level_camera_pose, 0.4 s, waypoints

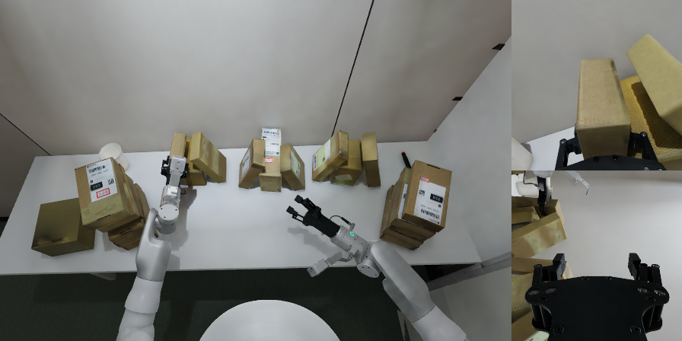R 81 781 330, -81 -20 55, 24 -97 1, 70. L -329 880 554, -10 24 97, 94 34 1, 48. Camera 1030, -4 87 50, 100 4 0
R520695333419480555524403501070 L418720388490524597594534501048

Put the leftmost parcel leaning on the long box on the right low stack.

R517702336434465566530407480070 L416715388490524597594534501003
